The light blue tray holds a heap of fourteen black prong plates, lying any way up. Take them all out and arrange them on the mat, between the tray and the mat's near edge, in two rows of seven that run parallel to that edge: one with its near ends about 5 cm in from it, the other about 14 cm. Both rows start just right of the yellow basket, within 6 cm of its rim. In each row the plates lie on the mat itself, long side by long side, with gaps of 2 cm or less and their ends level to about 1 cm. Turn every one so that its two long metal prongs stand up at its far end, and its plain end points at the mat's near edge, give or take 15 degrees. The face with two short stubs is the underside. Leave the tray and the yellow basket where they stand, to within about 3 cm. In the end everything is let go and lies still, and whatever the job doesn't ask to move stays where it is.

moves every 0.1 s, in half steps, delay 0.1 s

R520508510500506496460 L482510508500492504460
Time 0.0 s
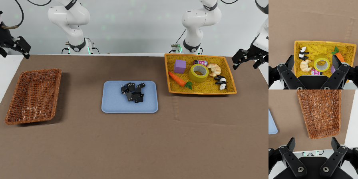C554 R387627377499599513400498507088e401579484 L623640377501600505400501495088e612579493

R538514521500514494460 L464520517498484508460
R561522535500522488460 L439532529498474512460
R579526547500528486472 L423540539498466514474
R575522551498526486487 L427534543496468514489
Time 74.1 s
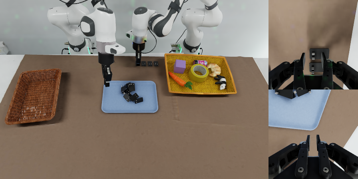C554 R470680383496590456532460414019e412578503 L512711453500599490501510599041e595580512

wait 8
L500480502
L500460502
L500442504502496502500
L500428504500494502500
L502428504500484508500
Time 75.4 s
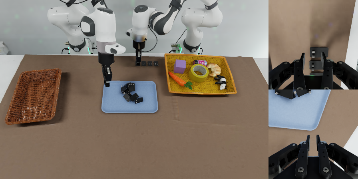C554 R470680383496590456532459414019e412578503 L512707453500600491498509600041e596580516

L502432506500474514500
R524504504 L506436506502466518500
R546510509 L512442506502462520500
R572512515 L518452508504462518500
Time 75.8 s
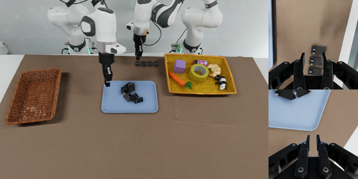C554 R471680384497590456531459414019e413578503 L510696453493599490484509598041e600581526

R588516516 L522460510504464516500
R592518512 L522466510504468514500
R594522508 L520470510506468514500
R596524506506500502500 L520470510506470514500
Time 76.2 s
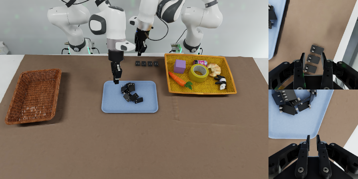C554 R483680388497589454531457415019e414578502 L511689454485598489467505594041e605583534

R598526506506502502500 L520472510508470514500
R600530506506502502500 L520472510508470514500
R600532504506502502500 L520472510508468514500
R600534502508500502500 L520472512508470514500
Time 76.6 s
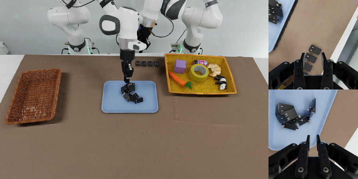C554 R497682392497588453531456416019e417579494 L512683454478597489453499588041e609585540

R596544496508500502500 L522470512510470514500
R594556490508502502500 L522470512510468514500
R586562486506502502500 L522472512510470514500
R564572475506502502500 L520474512510472514500
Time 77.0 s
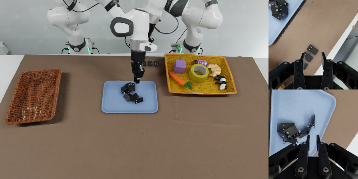C554 R508686394497588453532457416019e420581485 L513678455473596489442493581041e612587545

R545580465506502502500 L520476512512472512500
R523562466506502502500 L516488510510480508500
R510544472506502502500 L514498506506488504500
R506524480 L510506506504494502500
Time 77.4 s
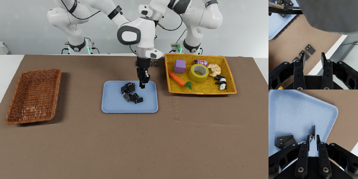C554 R516695392498589455532458415019e424586473 L515673456468594488433486572041e615590550

R504512484 L510510506504496500500
R504508488 L508510506
R502508488 L508510506
R500524484 L506508504
